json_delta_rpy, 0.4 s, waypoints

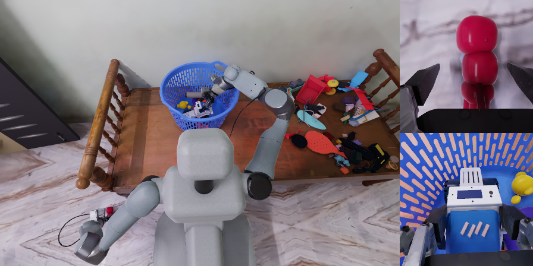R 562 -15 160, -14 63 -76, 98 17 -4, 62. L 27 666 -366, 37 7 -93, 16 -99 -1, 91. Camera -196 26 1117, 51 -3 -86, -6 -100 0

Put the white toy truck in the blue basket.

{"right": {"position": {"x": -0.9, "y": -0.4, "z": -2.5}, "rotation": {"roll": -0.1, "pitch": 0.3, "yaw": -0.1}, "grip": 0.21}, "left": {"position": {"x": 1.3, "y": -2.9, "z": -1.1}, "rotation": {"roll": -0.4, "pitch": -0.2, "yaw": -0.1}}}
